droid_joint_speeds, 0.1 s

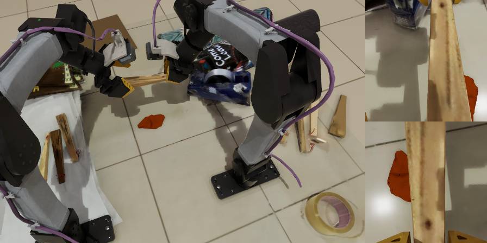R joints 8 92 81 -66 -31 -70, 311 -120 179, 10 54 -83, 99 -16 2, 19. L joints -23 108 98 -62 41 69, 336 -11 192, -5 -69 -72, -99 13 -6, 81. Camera -133 -8 697, 48 -16 -86, -34 -94 -1

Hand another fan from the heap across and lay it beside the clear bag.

[0.00, 0.01, 0.00, 0.00, 0.00, 0.00, 1.00, 0.00, -0.01, -0.01, 0.02, -0.01, -0.01, 0.12]
